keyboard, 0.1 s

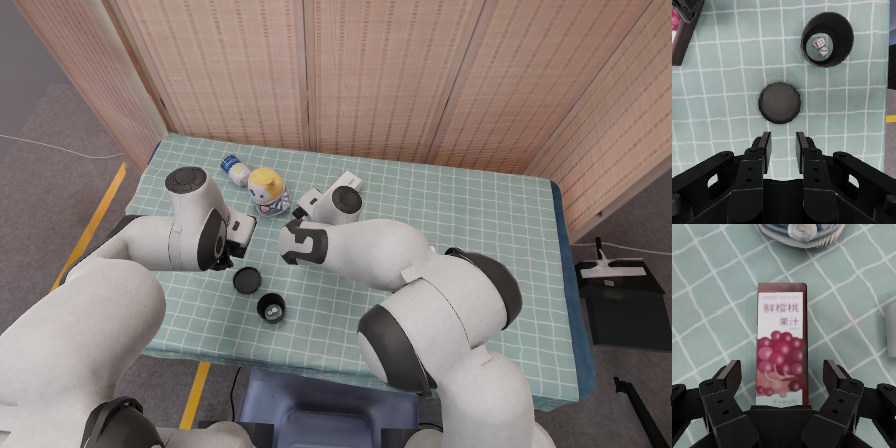R -43 981 503, -25 94 22, 65 0 76, 72. L -242 850 372, 0 100 0, -23 0 -97, 23. Camera 1041, 2 88 48, 100 -2 0

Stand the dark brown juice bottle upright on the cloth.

R> a1 f8 w2 x1
